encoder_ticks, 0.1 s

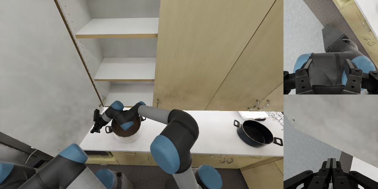R joints -137 -59 93 -148 -44 -45, 296 424 388, -29 72 -63, 96 23 -17, 1. L joints -131 -144 119 -62 -96 0, -17 435 517, 4 -11 -99, 75 -65 10, 50. Camera -83 62 1161, 68 0 -73, -3 -100 -2
495,1378,3101,359,1546,1538,1,556,411,3404,1342,954,2049,50

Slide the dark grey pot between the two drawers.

485,1362,3122,386,1515,1495,41,556,411,3404,1342,954,2049,50
